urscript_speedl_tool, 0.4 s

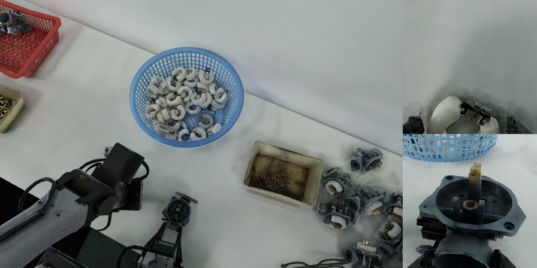R -75 733 72, 24 21 95, 97 -1 -25, 37. L -188 751 158, 0 97 22, 100 1 -2, 51. Camera 770, -1 92 39, 100 1 0

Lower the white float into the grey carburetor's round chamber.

speedl(in_tool([0.000, 0.000, 0.000, 0.00, 0.00, 0.00]), a=5) # right
rq_move(164) # right
speedl(in_tool([-0.001, 0.000, 0.000, -0.01, 0.00, 0.00]), a=5) # left
rq_move(139) # left
